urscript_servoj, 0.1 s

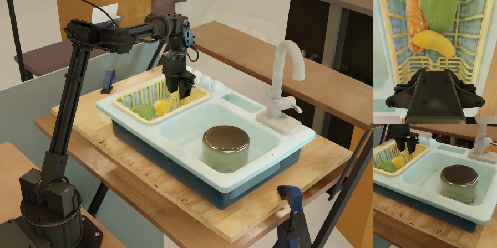R joints 19 29 -17 0 77 -163, 391 134 87, 1 0 -100, -4 100 0, 31. Camera -275 -656 665, 55 63 -54, 76 -65 1
servoj([0.3375, 0.5027, -0.2932, -0.0075, 1.3450, -2.8531])
rq_move(114)

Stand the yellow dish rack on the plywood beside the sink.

servoj([0.3287, 0.5030, -0.2680, -0.0101, 1.3173, -2.8516])
rq_move(109)
